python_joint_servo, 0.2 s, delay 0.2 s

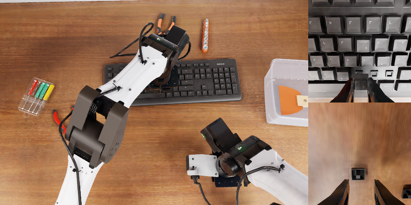R joints 32 73 32 -46 1 -59, 155 -155 35, 4 2 -100, 100 0 4, 27. L joints -33 135 114 -63 -3 -33, 408 0 40, 7 0 -100, 2 -100 0, 15. Camera 27 35 897, 36 -2 -93, -3 -100 1
right.servo_j([0.552, 1.280, 0.563, -0.808, 0.014, -1.029])
right.gripper.move(0.027)
left.servo_j([-0.580, 2.361, 1.981, -1.104, -0.048, -0.583])
left.gripper.move(0.015)

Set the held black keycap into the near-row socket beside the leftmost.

left.servo_j([-0.579, 2.375, 1.978, -1.104, -0.052, -0.581])
left.gripper.move(0.012)
